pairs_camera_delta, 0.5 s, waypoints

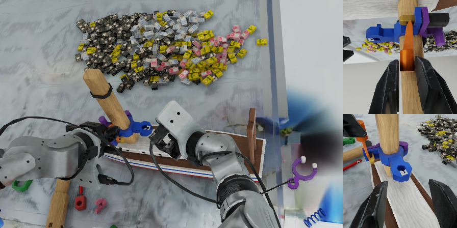R -24 32 719, -65 -22 73, 61 -72 33, 43. L -120 32 704, 31 -21 93, -95 -14 29, 15. Camera 717, -21 -55 -81

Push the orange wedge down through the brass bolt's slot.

R: position x=+0 y=+0 z=+0 rotation rx=+0.0 ry=+0.1 rz=-0.1 grip=+1 | L: position x=+2 y=+5 z=+8 rotation rx=+0.6 ry=-0.2 rz=+0.0 grip=-15
